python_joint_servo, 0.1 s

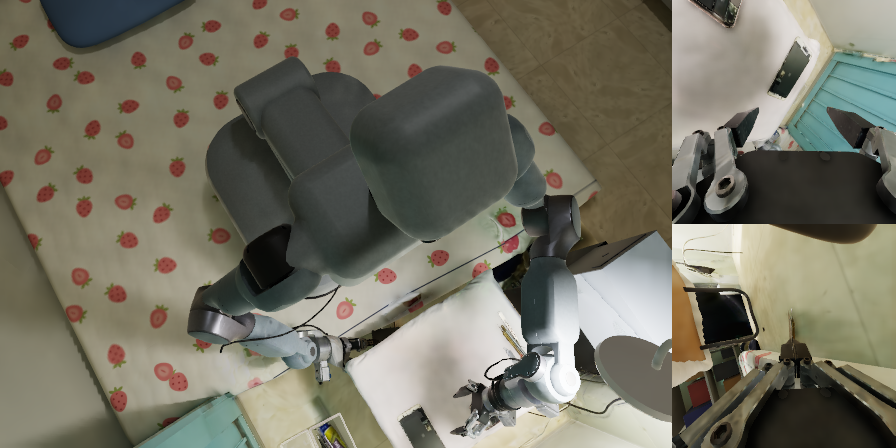R joints -71 56 -13 63 88 -21 -27, 252 -108 66, 37 73 -57, -26 -51 -82, 2. L joints 25 -65 17 -91 -152 17 -70, 472 -62 382, 7 -61 -79, 51 -66 55, 92. Camera 124 -184 1516, -19 12 -98, 54 84 0
right.servo_j([-1.247, 0.973, -0.219, 1.098, 1.544, -0.364, -0.470])
right.gripper.move(0.002)
left.servo_j([0.437, -1.133, 0.296, -1.580, -2.647, 0.296, -1.225])
left.gripper.move(0.092)

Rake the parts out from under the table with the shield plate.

right.servo_j([-1.213, 0.939, -0.232, 1.081, 1.521, -0.416, -0.491])
right.gripper.move(0.000)
